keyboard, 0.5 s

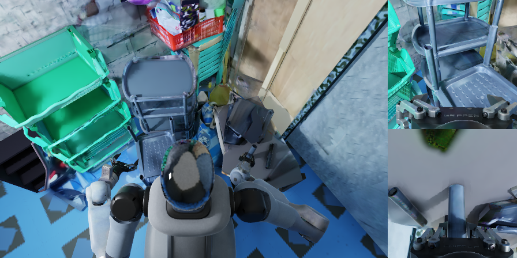R 347 1282 506, 39 64 66, -86 0 51, 32. L -345 1149 443, 21 58 79, 96 4 -29, 103. Camera 1370, 0 88 47, 100 0 0

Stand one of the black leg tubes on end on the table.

R> d1 f1 w1 x16
